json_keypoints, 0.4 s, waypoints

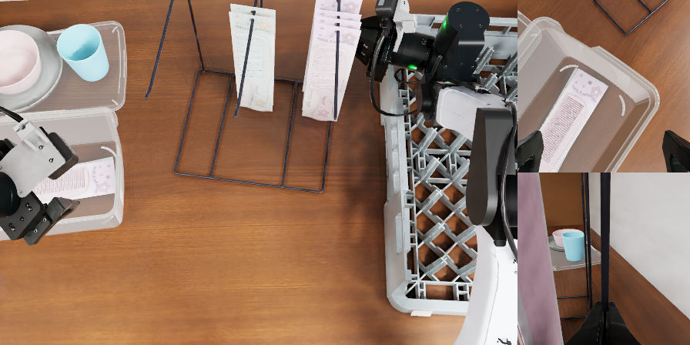R 543 -125 172, 35 93 0, 93 -35 3, 4. L 304 287 186, 41 -37 -83, -77 -63 -10, 76. Camera 32 25 892, 36 -2 -93, -5 -100 0
{"right": {"points": [500.9, -237.3, 172.7, 532.1, -120.8, 172.0, 554.7, -129.4, 172.7]}, "left": {"points": [254.2, 332.1, 286.2, 266.6, 257.2, 181.6, 340.7, 317.3, 191.4]}}

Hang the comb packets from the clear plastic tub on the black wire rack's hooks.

{"right": {"points": [500.9, -237.3, 172.7, 534.0, -121.6, 172.0, 552.7, -128.7, 172.7]}, "left": {"points": [328.8, 381.5, 282.4, 298.9, 351.7, 160.2, 390.6, 379.1, 168.8]}}
